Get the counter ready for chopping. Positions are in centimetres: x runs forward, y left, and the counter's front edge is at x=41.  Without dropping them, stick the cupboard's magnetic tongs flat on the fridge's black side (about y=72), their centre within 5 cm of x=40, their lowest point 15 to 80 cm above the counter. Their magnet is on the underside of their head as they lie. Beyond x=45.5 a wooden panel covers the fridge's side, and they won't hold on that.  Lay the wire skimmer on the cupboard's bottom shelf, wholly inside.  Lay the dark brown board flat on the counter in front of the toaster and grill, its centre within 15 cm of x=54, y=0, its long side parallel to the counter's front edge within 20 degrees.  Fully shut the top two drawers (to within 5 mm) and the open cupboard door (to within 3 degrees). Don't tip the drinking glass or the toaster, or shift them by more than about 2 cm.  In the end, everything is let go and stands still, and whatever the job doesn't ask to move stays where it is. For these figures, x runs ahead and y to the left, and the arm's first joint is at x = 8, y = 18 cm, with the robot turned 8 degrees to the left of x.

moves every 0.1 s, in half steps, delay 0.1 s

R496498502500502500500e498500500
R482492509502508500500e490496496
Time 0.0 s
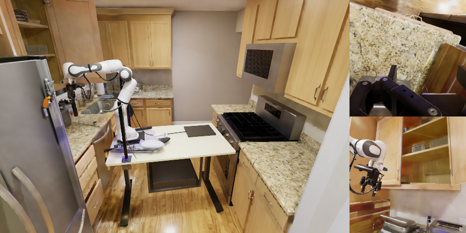C522 R274616608504597475530474408088e389553646

R461482518506518502500e478494493
R433470531510532504500e461490490
R406458547514544505500e445486485
R383450562518554507500e429484479
R365444573520562507500e415484476
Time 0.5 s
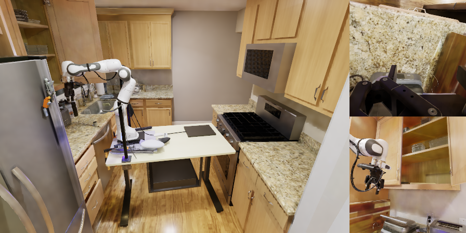C522 R266612612499597477516478404088e386552645

R350438581520570509500e401484475
R338434590521576511500e391488473
R333432596521580515500e383492474
R329430603519584517500e379498474
R331428606517586521500e375504476
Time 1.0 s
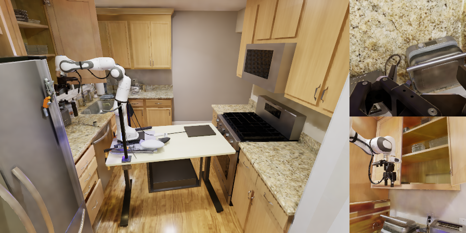C522 R241601627484598492472488405088e371550642

R333426608517586523500e375510480
R341428610515584525500e375516482
R349430606513582527500e377522484
R359432601511578529500e383526486
R370436594511572529500e391530489
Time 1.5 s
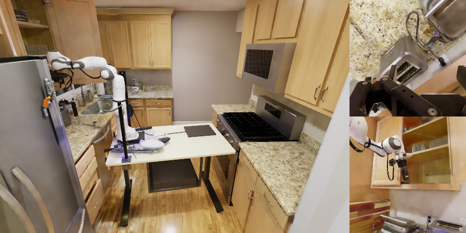C522 R212588649470594515426487434088e351552638

R386442588509564530500e399530491
R400448577509556528500e412530494
R417454566507546526500e426528496
R434462551507536522500e440524497
R452470536505524516500e456518498
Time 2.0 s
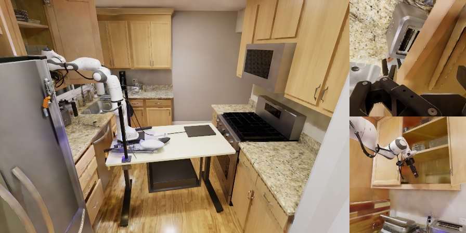C522 R198581661464588529411477460088e338555637

R469478524504514510500e470514499
R479482517504508506500
R487486513504506504500
R491490510504504504500
R493492510
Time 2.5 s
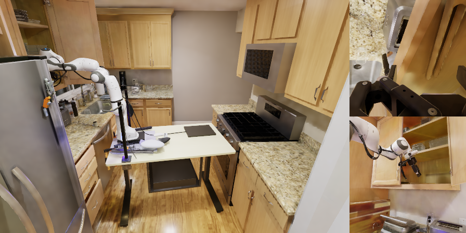C522 R193578663462586533410473466088e334557637

R494492508
R494494506
R494496504
R496498502
hold
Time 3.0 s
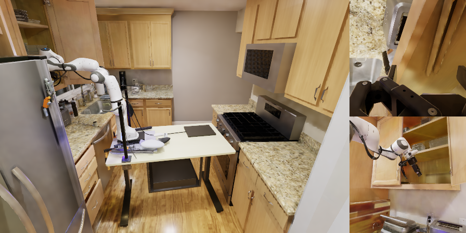C522 R193578664461586534410473467088e333557637

hold
hold
hold
hold
R485512489498500500483
R471524477498498500483
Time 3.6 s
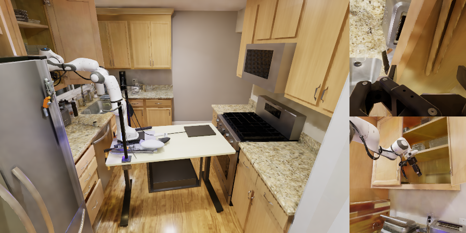C522 R192578664461585535410472467085e332558637

R456534470500498500468
R450538466500498498479
R461528474500498498483
R465524482500498500481
R471522487498498500491
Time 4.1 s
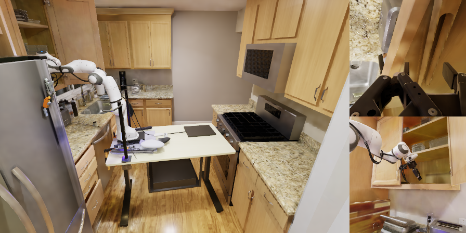C522 R185584660461586534410473466052e327561636

R477520489498500500492
R483516489
R486514493
R490514494
R492516496
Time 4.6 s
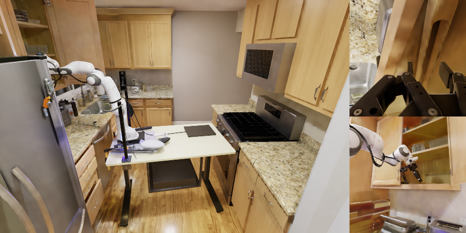C522 R182588659461586534410473466044e324562636

R492516498
R492518498
R494518500
R498514498
R502508498
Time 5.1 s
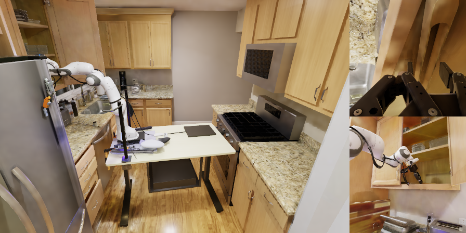C522 R180590660461585535410473466044e323563636

R504506496
R504504496
R504504496
R504504496
R504504496
R506504496
R506502496
R506500496
R506498496
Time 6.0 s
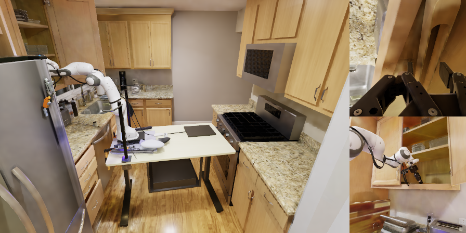C522 R180591660461586534410473466044e323563636

R506498496
R506498498
R504498500
hold
hold
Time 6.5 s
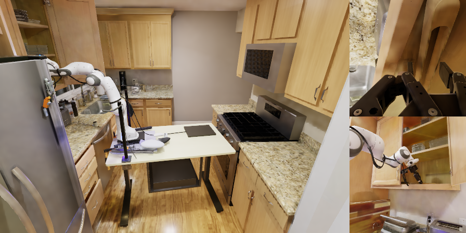C522 R181591659461586533410472466044e323563636

hold
R500502500500498500460
R500500500500498500460
R500500500500498500460
R500500500502498500469
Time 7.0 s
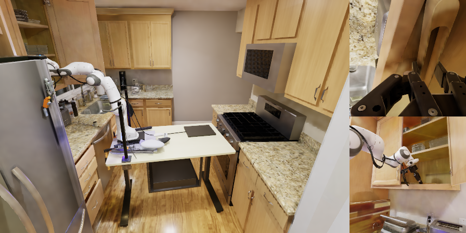C522 R181591659461586533410472466029e324563636

R500500500502498500473
R500500500502500500473
R500500500500500500473
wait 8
R502490504
R506482506
R525460513
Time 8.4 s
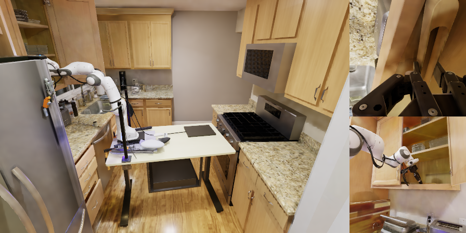C522 R181591659461586533410472466027e324562636

R541440520
R583438528
R622446532
R652458531
R672466530500500494490
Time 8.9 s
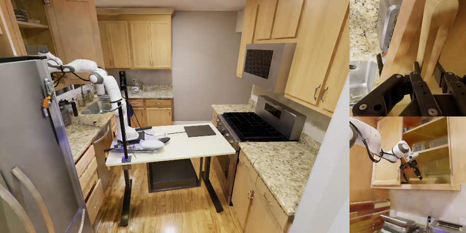C522 R192580663459585532411470466027e336557637

R679474511500500490490
R680478493499498486490
R672482460497498482490
R661484434495498478490
R648484417493498474490
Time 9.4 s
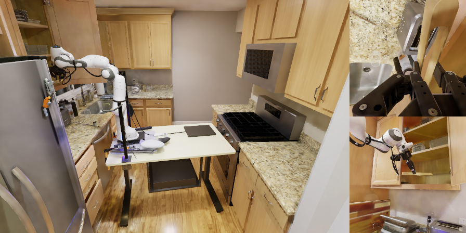C522 R220574662465589528409475466027e358550640

R636484407491498472490
R627484404489500473490
R621482400487502473490
R617482396483504475490
R613478392479506475490
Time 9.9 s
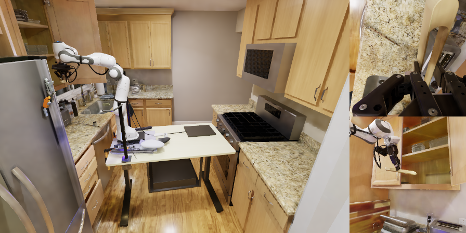C522 R246572644480596521408489463027e370550640

R607476387475510477490
R600476383471512477490
R592478375467516480490
R586478372463520482490
R580480368459524484490
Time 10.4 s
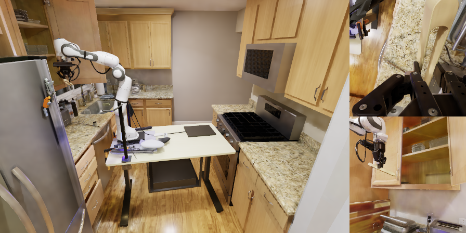C522 R268570619496600501405496468026e376550641

R576482366455526484490
R573488364453528486490
R574494366453528486490
R567498361453528488490
R561500357453530490490
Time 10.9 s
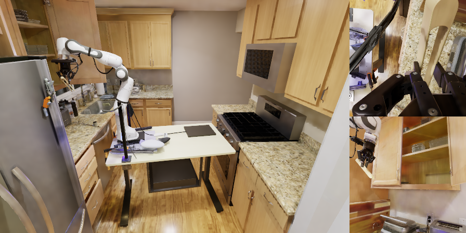C522 R280568595502596473402497480026e382551642

R555502353454530492490
R551504351454532492490
R543506350454532494490
R539508348454530496490
R531510348456530498490
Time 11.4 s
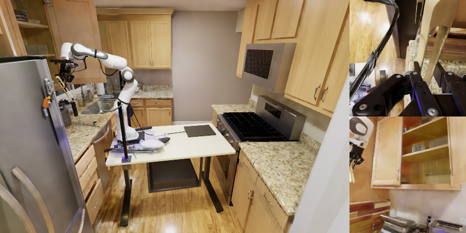C522 R290569566500583445400497496026e394554644

R525512349456530498490
R521510349458530498490
R517508349458530498490
R515506349460528500490
R513504349460528500490
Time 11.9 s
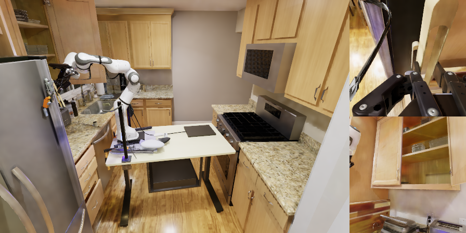C522 R294572537488564424401496512026e402558645

R511500361470522497490
R508494371478514495490
R501488392486508495490
R493482404490504493490
R490476422492502492490
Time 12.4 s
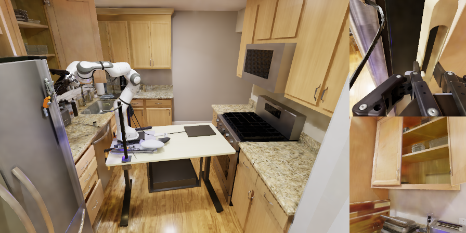C522 R297576515477552418403496524026e402557642

R491470432494500492490
R491470448494498492490
R494470458494498494490
R494472466494500494490
R496472468494500494490
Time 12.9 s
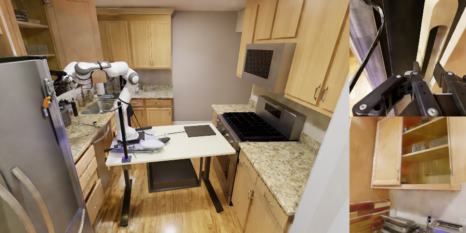C522 R296576510478552417403497524026e399556640

R499474470496500494490
R499474470496498494490
R497478472496498494490
R495484480
R496492490
